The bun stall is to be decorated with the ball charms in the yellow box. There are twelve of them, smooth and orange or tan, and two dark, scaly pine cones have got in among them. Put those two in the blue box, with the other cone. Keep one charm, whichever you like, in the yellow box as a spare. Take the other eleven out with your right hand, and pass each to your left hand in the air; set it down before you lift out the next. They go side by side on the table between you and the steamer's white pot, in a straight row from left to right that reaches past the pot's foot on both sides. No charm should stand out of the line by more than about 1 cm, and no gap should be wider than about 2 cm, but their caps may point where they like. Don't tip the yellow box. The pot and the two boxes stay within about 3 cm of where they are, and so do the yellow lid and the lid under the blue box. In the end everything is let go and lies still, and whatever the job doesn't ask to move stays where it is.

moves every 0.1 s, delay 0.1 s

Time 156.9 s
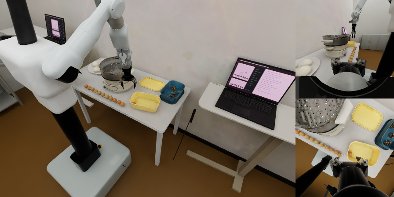C543 R463691475500600500600500495087e462536428 L344699532592531476475500403088e249627479

hold
hold
hold
hold
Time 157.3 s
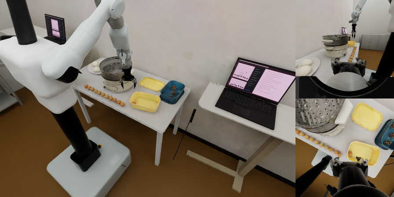C543 R463691475500600500600500495087e462536428 L344699532592531476475500403088e249627479

hold
hold
hold
hold
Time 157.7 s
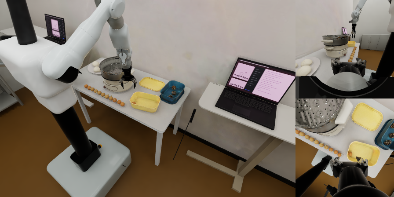C543 R463691475500600500600500495087e462536428 L344699532592531476475500403088e249627479

done
